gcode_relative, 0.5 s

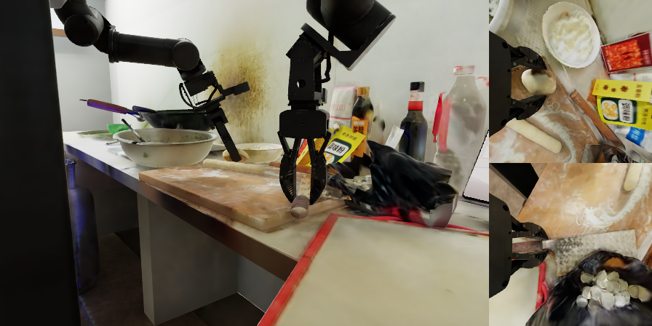R 232 -197 36, 0 0 -100, 56 -83 0, 27. L 383 225 37, 37 -21 -90, -50 -87 0, 62. Camera -216 -619 208, 59 79 -18, 80 -60 0

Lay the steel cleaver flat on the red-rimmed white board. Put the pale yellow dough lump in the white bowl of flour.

T1 G91 G1 X-7.5 Y-8.2 Z1.9 A0.1 B0.1 C0.9 S0.0
T2 G91 G1 X1.8 Y0.8 Z10.6 A0.2 B0.5 C0.1 S36.1
